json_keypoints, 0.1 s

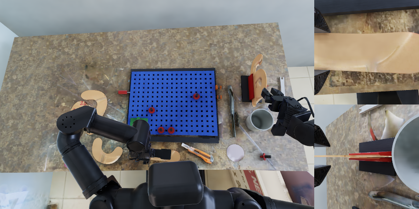R 474 -474 215, 71 -5 -70, 7 100 0, 30. L 177 134 48, -1 1 -100, -100 9 1, 61. Camera 145 -14 1127, 28 9 -95, 1 -100 -9
{"right": {"points": [389.1, -467.4, 298.8, 472.7, -498.5, 214.8, 476.1, -448.7, 214.6]}, "left": {"points": [177.8, 133.4, 167.6, 136.4, 137.5, 48.0, 216.7, 130.6, 47.2]}}

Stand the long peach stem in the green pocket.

{"right": {"points": [389.0, -467.2, 298.5, 472.7, -498.0, 214.5, 476.1, -448.7, 214.4]}, "left": {"points": [219.9, 136.6, 197.7, 188.6, 132.8, 77.3, 254.7, 139.7, 78.2]}}
